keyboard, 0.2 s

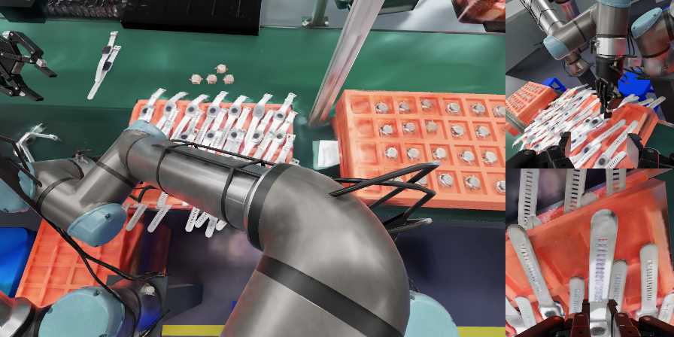R -302 637 283, 23 83 50, -91 0 42, 20. L -486 476 411, 76 45 -46, -65 51 -57, 64. Camera 737, 0 92 39, 100 1 0

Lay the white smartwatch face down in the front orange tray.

R> f7 x13
